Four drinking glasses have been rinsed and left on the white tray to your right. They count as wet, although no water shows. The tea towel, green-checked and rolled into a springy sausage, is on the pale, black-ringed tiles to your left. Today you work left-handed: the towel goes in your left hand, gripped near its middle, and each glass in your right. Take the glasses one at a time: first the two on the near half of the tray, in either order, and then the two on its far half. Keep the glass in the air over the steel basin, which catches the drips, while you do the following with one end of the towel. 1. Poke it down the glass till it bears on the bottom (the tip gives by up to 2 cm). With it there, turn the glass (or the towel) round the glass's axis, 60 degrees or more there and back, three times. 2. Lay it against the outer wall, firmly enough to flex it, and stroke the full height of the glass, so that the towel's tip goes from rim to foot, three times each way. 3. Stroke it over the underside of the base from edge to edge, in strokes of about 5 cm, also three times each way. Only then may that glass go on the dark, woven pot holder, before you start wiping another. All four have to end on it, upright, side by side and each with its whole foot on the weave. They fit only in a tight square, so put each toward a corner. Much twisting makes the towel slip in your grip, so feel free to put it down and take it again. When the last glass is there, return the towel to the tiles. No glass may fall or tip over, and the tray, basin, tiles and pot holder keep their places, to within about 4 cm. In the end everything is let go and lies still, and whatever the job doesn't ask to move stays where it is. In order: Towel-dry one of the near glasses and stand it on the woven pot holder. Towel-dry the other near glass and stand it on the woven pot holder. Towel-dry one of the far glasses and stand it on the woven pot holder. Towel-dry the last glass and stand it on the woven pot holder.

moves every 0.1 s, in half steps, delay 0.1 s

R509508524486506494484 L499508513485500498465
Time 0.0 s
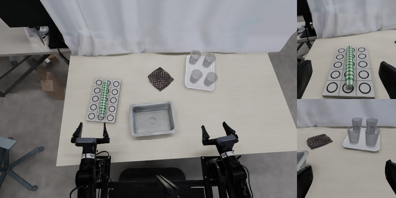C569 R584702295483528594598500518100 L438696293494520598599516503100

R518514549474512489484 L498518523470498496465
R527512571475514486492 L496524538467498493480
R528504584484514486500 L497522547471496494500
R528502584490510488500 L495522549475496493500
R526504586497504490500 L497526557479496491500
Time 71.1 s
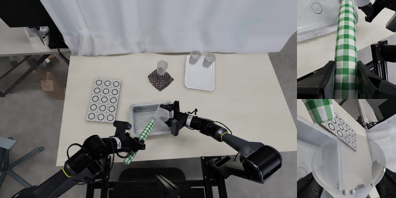C569 R520702311416537539497425566063 L494688272559579518580445478032

R509492504492500509490 L499514525505500495490
R506494507494500508490 L501512525505500495490
R507496510495502505490 L500510523505500496490
R505496511495502505490 L500510523505500496490
R506494513495502505490 L500510523505500496490
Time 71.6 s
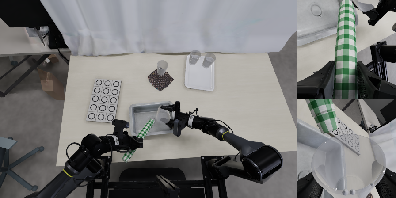C569 R520702309413536534497428569063 L493690275562576518578442476032

R504494513495502505490 L500512523
R503494512497502505490 L501510518
R502496508 L502508514
R502498506 L501504512
R501498504 L501504512
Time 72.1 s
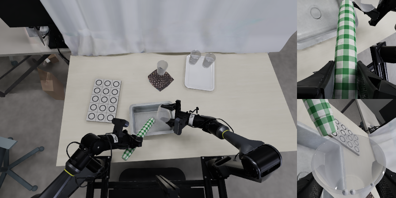C569 R521701311412534533499429570063 L493692276564575518577441475032

L501504512
L501504512
L501504510
L502502506
hold
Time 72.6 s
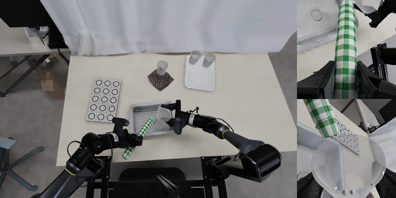C569 R521701311412534533499429571063 L493692278564575519577441475032

hold
hold
hold
hold
L525498514
L552496529498500499490
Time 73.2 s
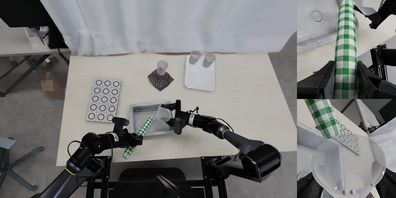C569 R521701311412534533499429571063 L494692278564575519577441476032

L546494529
L535508542
L525528553
L526534561506502498490
L520530557506502498490
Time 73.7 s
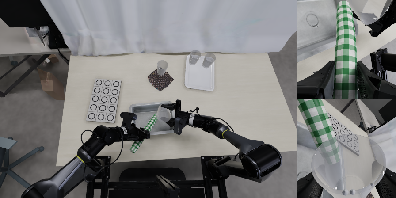C569 R521701311412534533499429571063 L501697285563576517578441477032

L515526546
L505492505
L498462470
L491448455
L487440441
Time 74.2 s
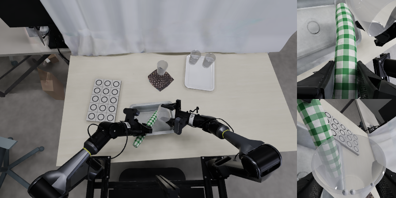C569 R521701311412534534499429571063 L503699289563576518578441478032

L486434435
L485432433
L489450455
L493468477
L502500514
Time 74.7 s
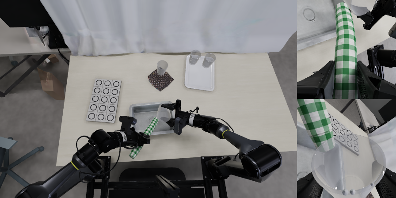C569 R521701311412534534499429571063 L500690278562576518578441478032

L508522541
L510532551
L515542560
L518546563
L517546566
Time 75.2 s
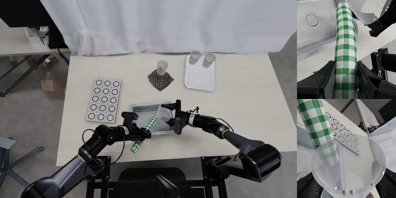C569 R521701311412534534499429571063 L502697285562577517578442477032

L513528546
L507510525
L499478488
L493456460
L488448449
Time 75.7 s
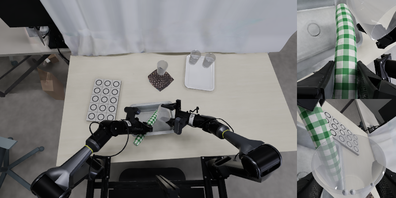C569 R521701311412534534499429571063 L503701291563576518578441477032

L486442437
L486436435
L485432433
L489448455
L493468477
